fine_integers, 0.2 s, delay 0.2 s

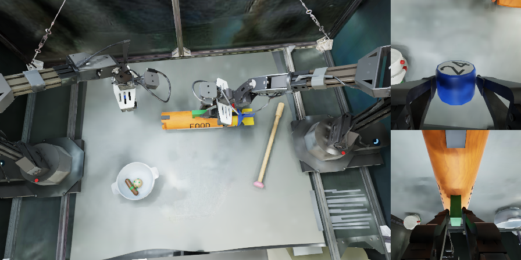R 128 -58 90, 2 68 -73, -100 4 1, 16. L 202 194 76, -1 2 -100, -99 -12 1, 52. Camera -181 -17 835, 32 -1 -95, -9 -100 -1
12830,-5769,8955,-17454,18134,6977,1610,20243,19439,7550,-23467,20831,346,5195

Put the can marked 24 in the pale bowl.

12828,-5765,8959,-17471,18121,6982,0,13277,17979,11788,-25435,18497,-3,3584
